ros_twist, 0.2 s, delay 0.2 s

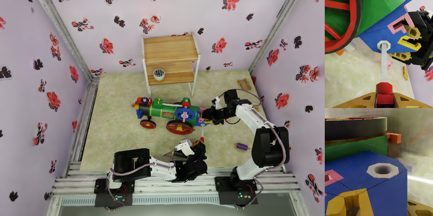R 315 -174 115, 13 68 -72, -13 -71 -69, 29. L 180 -125 125, 90 -39 -20, -8 -60 80, 14. Camera -129 44 961, 53 1 -85, -1 -100 -2

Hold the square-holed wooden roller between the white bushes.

right_twist: {linear: {x: 0.005, y: 0.000, z: -0.001}, angular: {x: 0.01, y: -0.01, z: 0.00}}
right_gripper: {position: 0.000}
left_twist: {linear: {x: 0.023, y: -0.008, z: -0.001}, angular: {x: 0.02, y: -0.03, z: 0.10}}
left_gripper: {position: 0.000}
